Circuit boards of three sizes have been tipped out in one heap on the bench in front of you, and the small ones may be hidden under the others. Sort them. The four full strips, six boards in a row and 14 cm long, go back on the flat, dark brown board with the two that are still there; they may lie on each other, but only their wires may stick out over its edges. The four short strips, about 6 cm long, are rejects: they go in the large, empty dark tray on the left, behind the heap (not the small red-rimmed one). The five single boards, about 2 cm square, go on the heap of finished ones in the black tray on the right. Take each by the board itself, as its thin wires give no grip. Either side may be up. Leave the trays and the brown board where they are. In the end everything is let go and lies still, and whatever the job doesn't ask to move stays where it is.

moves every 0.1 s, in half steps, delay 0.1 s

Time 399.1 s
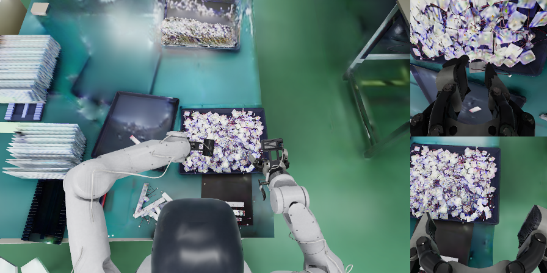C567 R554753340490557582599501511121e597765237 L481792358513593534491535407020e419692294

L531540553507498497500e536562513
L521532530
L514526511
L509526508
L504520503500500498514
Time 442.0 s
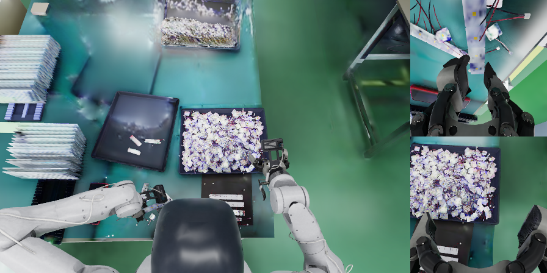C567 R554753340490557582599501511121e597765237 L434795290499600500538500408018e370699262

L519486508500504500500
L540476514500510500500
L556478525502512498500
L564488528502510500500
L566492527500510500500
L567496525500512500500
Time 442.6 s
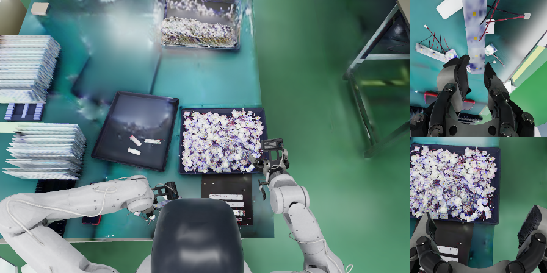C567 R554753340490557582599501511121e597765237 L446791294499600499531500405018e378697272

L568500527500510500500
L567500525500510500500
L567502525500510498500
L569504523500510498500
L567506523500510500500
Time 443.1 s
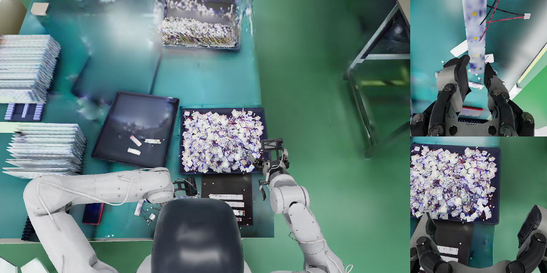C567 R554753340490557582599501511121e597765237 L463791300500600499522499402018e393697285

L567506523500512500500
L567508525500510500500
L565508522500510500500
L565510522500510500500
L567514523500510500500
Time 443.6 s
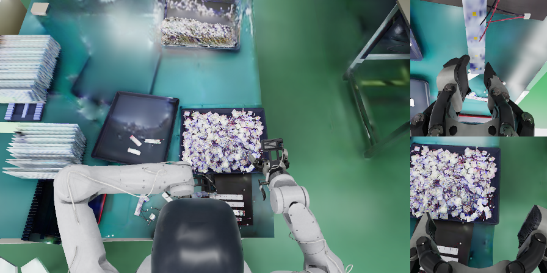C567 R554753340490557582599501511121e597765237 L480793306500600499512499401018e409699293

L565514522500510500500
L565518522500510500500
L565520524500510500500
L563522522500508500500
L559530521502508500500
